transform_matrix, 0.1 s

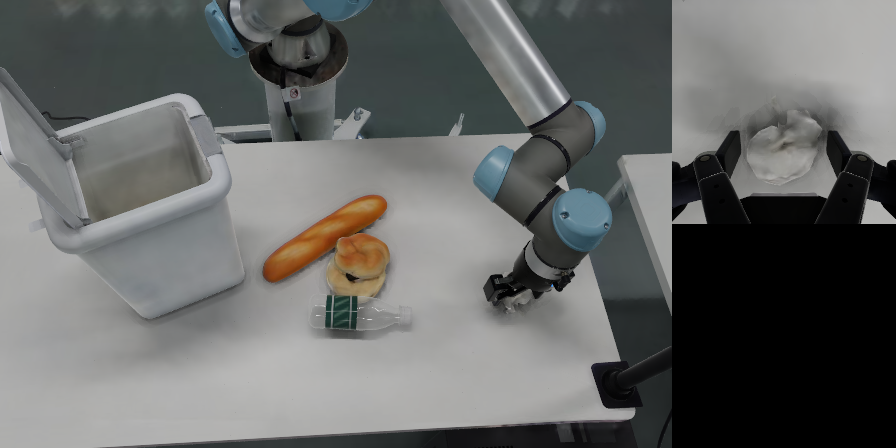R 398 647 17, 0 0 -100, 59 -81 0, 74. Camera 880 498 965, -44 -20 -88, -43 91 1
matrix: 0.809 0.588 0.002 0.398 0.588 -0.809 -0.003 0.647 0.000 0.003 -1.000 0.017; gripper: 0.074

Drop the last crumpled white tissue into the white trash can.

matrix: 0.809 0.588 -0.002 0.397 0.588 -0.809 -0.003 0.647 -0.003 0.002 -1.000 0.015; gripper: 0.033
